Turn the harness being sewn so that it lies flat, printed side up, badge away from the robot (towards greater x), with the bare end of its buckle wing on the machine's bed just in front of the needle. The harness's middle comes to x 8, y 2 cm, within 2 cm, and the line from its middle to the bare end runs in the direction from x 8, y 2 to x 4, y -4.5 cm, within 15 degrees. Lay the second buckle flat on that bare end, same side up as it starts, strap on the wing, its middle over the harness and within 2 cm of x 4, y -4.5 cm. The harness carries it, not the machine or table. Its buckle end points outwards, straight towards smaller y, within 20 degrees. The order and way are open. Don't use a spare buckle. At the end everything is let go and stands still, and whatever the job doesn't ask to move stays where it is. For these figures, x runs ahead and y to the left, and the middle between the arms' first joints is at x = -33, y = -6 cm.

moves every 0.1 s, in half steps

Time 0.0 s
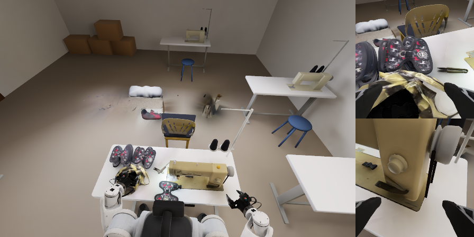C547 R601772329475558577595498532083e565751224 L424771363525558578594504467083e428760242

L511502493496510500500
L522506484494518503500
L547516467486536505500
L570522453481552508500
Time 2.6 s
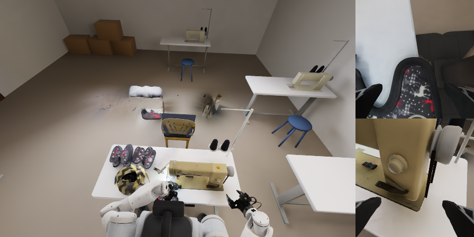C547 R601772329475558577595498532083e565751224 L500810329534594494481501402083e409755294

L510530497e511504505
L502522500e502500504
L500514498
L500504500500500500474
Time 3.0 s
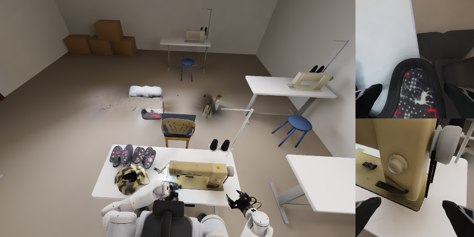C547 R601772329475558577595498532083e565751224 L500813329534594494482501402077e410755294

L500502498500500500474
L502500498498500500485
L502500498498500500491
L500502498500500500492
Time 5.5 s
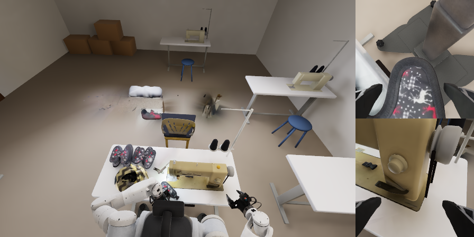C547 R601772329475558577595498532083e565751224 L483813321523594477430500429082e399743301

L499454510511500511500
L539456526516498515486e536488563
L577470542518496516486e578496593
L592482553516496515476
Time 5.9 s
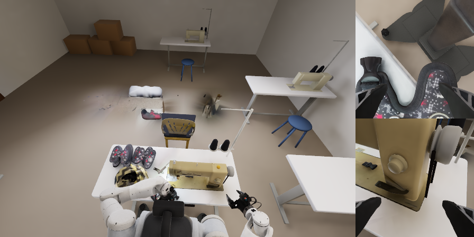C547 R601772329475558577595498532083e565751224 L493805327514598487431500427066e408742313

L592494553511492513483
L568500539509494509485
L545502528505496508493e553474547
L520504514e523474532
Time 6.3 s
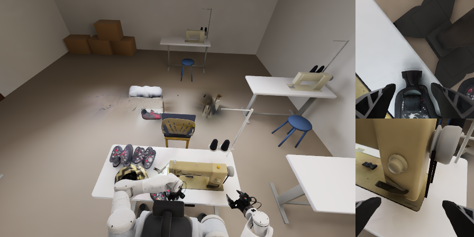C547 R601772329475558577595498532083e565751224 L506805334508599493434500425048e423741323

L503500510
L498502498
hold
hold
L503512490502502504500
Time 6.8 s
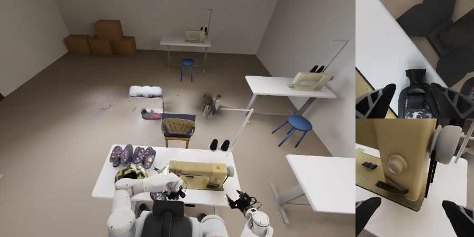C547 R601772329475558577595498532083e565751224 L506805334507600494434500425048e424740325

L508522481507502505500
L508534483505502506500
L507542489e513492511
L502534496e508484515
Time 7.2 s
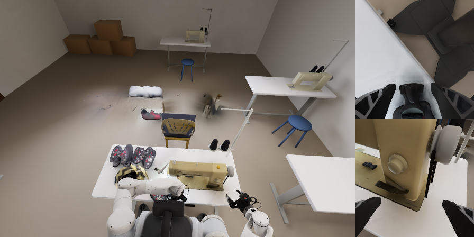C547 R601772329475558577595498532083e565751224 L508812331505600496433500425048e427740325

L496518504
L498506502502500502462
L500502498500500500462
L502500500500500500476
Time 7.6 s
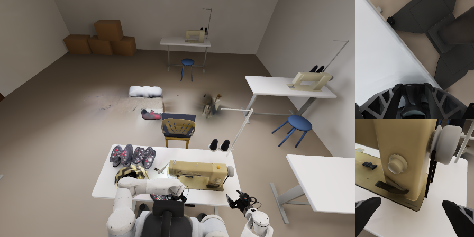C547 R601772329475558577595498532083e565751224 L508813332504600497433500425028e427739326

L502500500500500500483
L502500500500500500483
L500500500500500500483
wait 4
R492504505488502501500 L497488490500508500490
R487508507478504504500 L494476481500514500490
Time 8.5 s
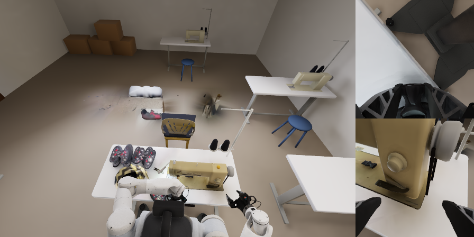C547 R600772330476562574595502530083e568749224 L507812330504600496431500428027e427737327

R464514520457506508500 L484472459502538500490
R446526526437510514500 L472476441502560500490e478450524
R413532537437506514500e726274527 L460486446500570500490e470440525
R442522524465504508500e676284508 L474492479500542500490
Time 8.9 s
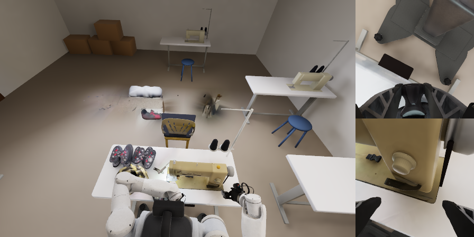C547 R593774336473578557596515524083e587739228 L502808321502600495409500459027e422729331

R413548517445510514500e680274570 L468498481500540500490
R369566521453516513500e641330584 L453500477500560498490
R335584521463522510500e612374595 L437500478500570500490e461442510
R308596509480524504500e582410590 L434498487500570500490e461434510
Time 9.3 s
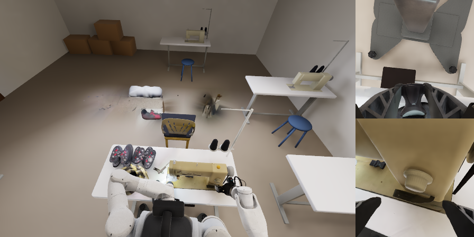C547 R581776344473580554596519519083e603721233 L492808317500600495400500501027e415722331

R297600496496528498500e568436600 L431496493500572500490
R298604490509532493500e567446642 L428498505500570500490
R310598491523532490500e518552615 L427498515500570500490
R346598506531532485500e447656568 L425498538502570500490
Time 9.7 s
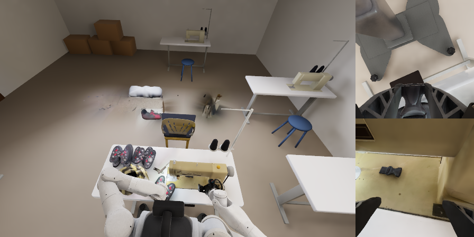C547 R556789349485575564599513508083e608721246 L477808320498600495415501552027e405711329

R355594539544534479500e387714540 L425498554500570500490
R350592569554530478500e352724543 L429498572500564502490
R342588590558522478500e333702557 L432500583502558502490
R367564576545510483500e365638556 L450500565500540502490
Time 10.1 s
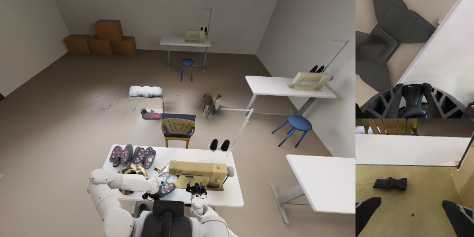C547 R539804360508553584600499491083e589750251 L463808334496600497447500585026e397705324

R419544550525502489500e416570541 L468498543500522502490
R478520524510502495500 L490498521500510500490e505480506
R497508506 L493500507e505486506
hold
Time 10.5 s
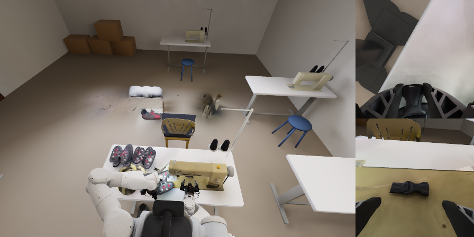C547 R532809364511547588599497490083e580758255 L461808338495600498453500588026e397702324

hold
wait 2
R500502516 L498500518502506500490
R501506530 L493502535502514500490
R504512544 L490506557506524501490
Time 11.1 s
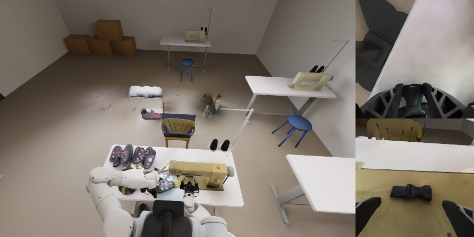C547 R532809368510547588599497490083e578759258 L460808342496600499461499592026e398701325

R505516552 L487510570508530501490e535458531
R506516544 L492516559508526501490e544456534
R507516529 L491518549510520503490
R505514514 L496518521504510502490
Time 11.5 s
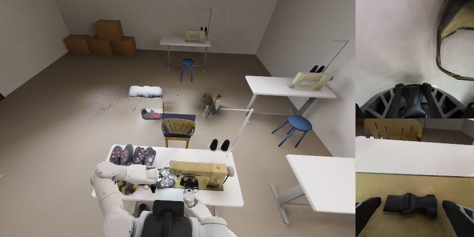C547 R533812375510547588599497490083e576761262 L459811353496600505476494597026e405695330

R503508506 L496512504e523484514
R500504502498500500474 L498508498500500502515e519484512
R500504500498500498474 L496502498500500502515
R502504500498500500486 L498502496500500500511
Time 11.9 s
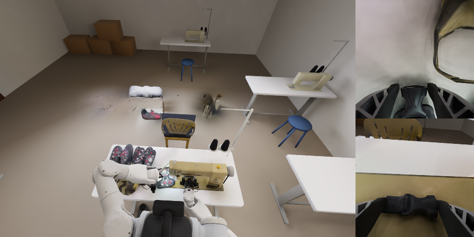C547 R533813376511547588599497490067e575761263 L459813354495600506477493597038e407693332

R502504498500500500491
R502504498500500500491e495502492
R502504498498500498491
R502504498
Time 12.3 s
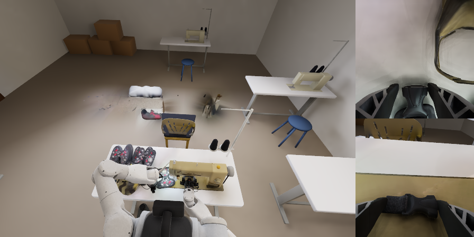C547 R533813376510547588599497490067e575761263 L459813353496600506477493597039e407693332

R501496492 L502488498
R501490486 L504474496
R496480462500496500490 L500448484498498500500e497448492
R490468445502494502490 L497430470498494498500e490432483
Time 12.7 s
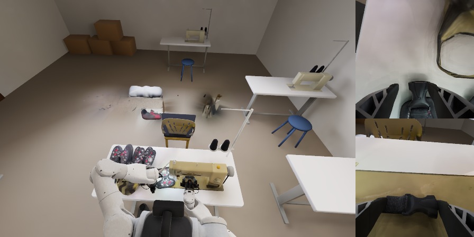C547 R533811371510547587600496491067e577760260 L459806351495600505475494597039e406688330

R487472447502492502490 L488430459496488498500
R484476459502492500490 L478440446490482497500
R492484481 L481458456492486497500
R495492494e495500486 L487474471496490498500e498456482
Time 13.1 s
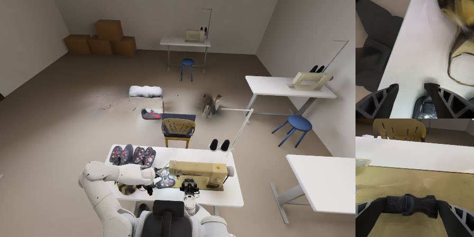C547 R531808364506547588600496495067e581757255 L455795342497600499465500594039e399680323

R498494502e493502491 L494488484498494498500e514462497
R498494502 L496494498
R498494502
R498494502
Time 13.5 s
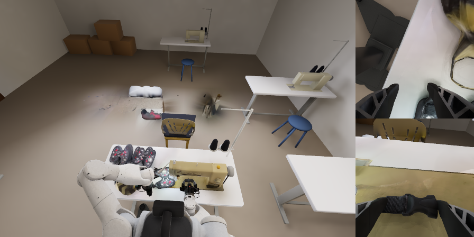C547 R531808364506547588600496495067e580757254 L454794341497600499464500593039e400676323

R498494502
R500496502
hold
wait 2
R481498496494496501490
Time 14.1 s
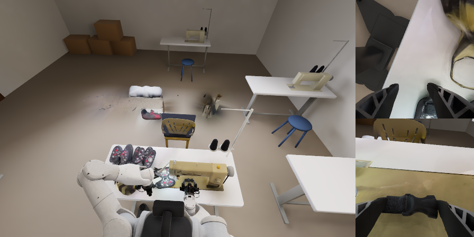C547 R531807364506547588600496495067e580757254 L454794341497600499464500593039e400676323

R463496494490492501490
R429492491484488502490
R404492488478486502490
R391490493480486502490
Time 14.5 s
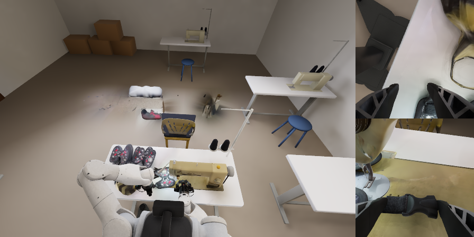C547 R516807361499559581600496504067e573761257 L454794341497600499464500593039e400676323

R393492499484490502490e417534518
R404500502490494501490e415530515
R414506503
R442514502
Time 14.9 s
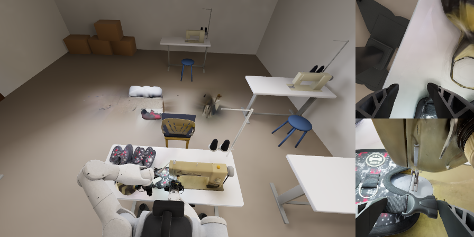C547 R497807361496564577600497508067e559767260 L454794341498600499464500593039e400676323

R464520502
R488518503
R494512503
R498504502500498500514
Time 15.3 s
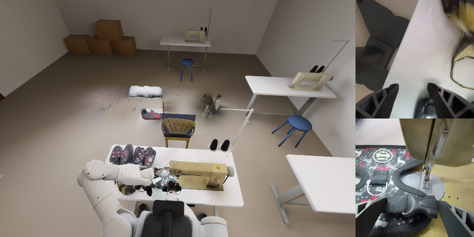C547 R494810361496564577600497508068e556767261 L454794341498600499464500593039e400676323

R498502500500498500514
R500500500500500498510
hold
hold
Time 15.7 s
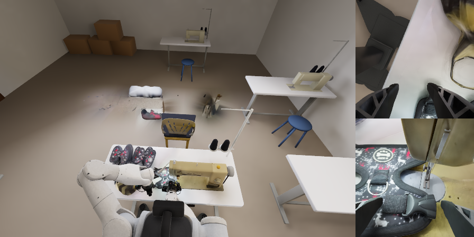C547 R494810361496564577600496509079e556767261 L454794341498600499464500593039e400676323

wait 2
R502490500496498500500
R502478498
R515456490494494501500
R526446477490486499500
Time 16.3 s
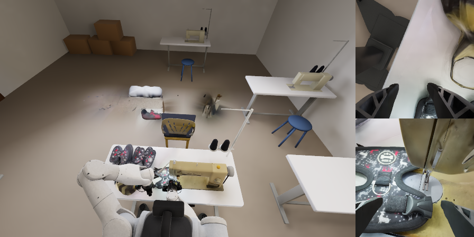C547 R495805359492568573599496514079e559766261 L454794341498600499464500593039e400676323

R547448471492480499500
R559460464494476501500
R551476471498482498500
R536484480500488498500
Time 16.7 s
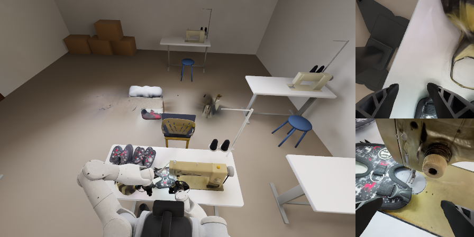C547 R504798354484570569596496527079e572762258 L454794341498600499464500593039e400676323

R515494488
R508498497
hold
hold
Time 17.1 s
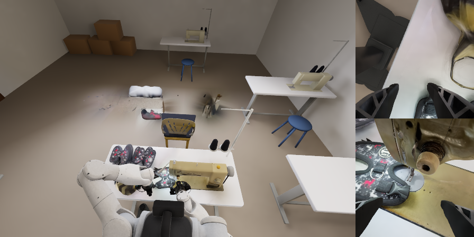C547 R506797353482570569595496530079e575761257 L454794341498600499464500593039e400676323

hold
hold
hold
hold
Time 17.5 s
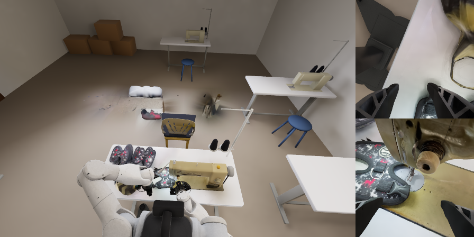C547 R506797353482571568595496530079e575761257 L454794341498600499464500593039e400676323

hold
hold
hold
hold
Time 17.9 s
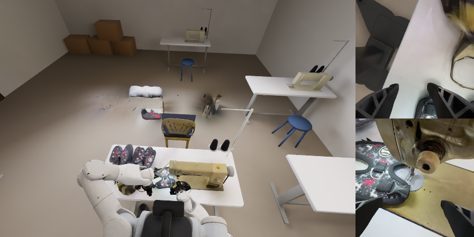C547 R506797352482571568595496530079e575761257 L454794341498600499464500593040e400676323

hold
hold
hold
hold
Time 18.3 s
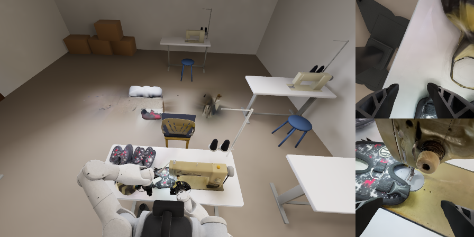C547 R506797352482571568595496530079e575761257 L454794341498600499464500593040e400676323

done
